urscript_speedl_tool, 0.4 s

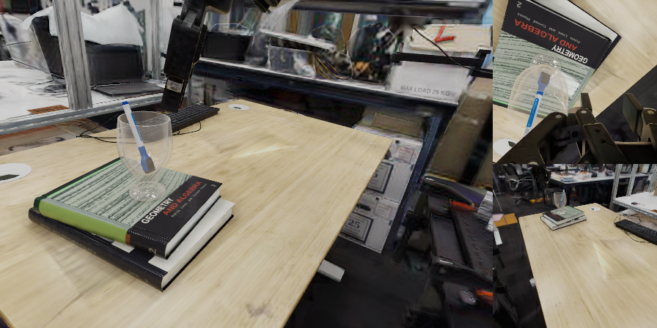R -83 94 368, -21 97 -10, 11 -7 -99, 37. Camera 346, 5 43 90, 99 -11 0

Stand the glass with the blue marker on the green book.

speedl(in_tool([0.019, 0.014, -0.008, 0.01, -0.01, 0.00]), a=5)
rq_move(147)
